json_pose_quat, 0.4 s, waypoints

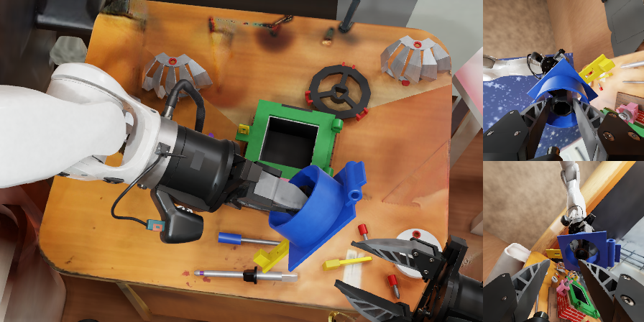R 277 -115 178, 37 93 8, 69 -33 64, 51. L 339 -48 225, -21 -87 -45, 27 39 -88, 34. Camera 95 19 924, 39 -1 -92, -2 -100 0
{"right": {"position": [0.277, -0.115, 0.178], "rotation": [0.179, -0.398, -0.551, -0.711], "gripper": 0.051}, "left": {"position": [0.339, -0.048, 0.225], "rotation": [0.015, -0.174, -0.832, 0.526], "gripper": 0.034}}

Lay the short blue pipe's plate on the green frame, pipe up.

{"right": {"rotation": [0.179, -0.398, -0.552, -0.711]}, "left": {"position": [0.406, -0.051, 0.228], "rotation": [-0.041, -0.319, -0.879, 0.351], "gripper": 0.000}}
